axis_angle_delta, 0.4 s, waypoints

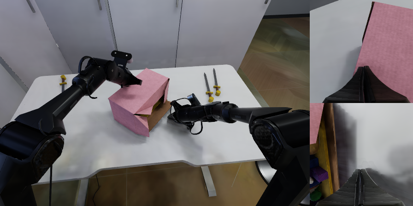R 405 -112 22, 45 54 -71, -45 -55 -71, 0. L 504 56 158, 59 -27 -76, -42 -91 0, 0. Camera -15 -10 607, 65 -5 -76, -7 -100 0

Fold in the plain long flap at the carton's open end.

right position: 2.3 2.7 2.1; rotation: 0.38 0.39 0.84 1.0
left position: 0.0 0.0 0.0; rotation: 0.40 0.92 0.02 0.1
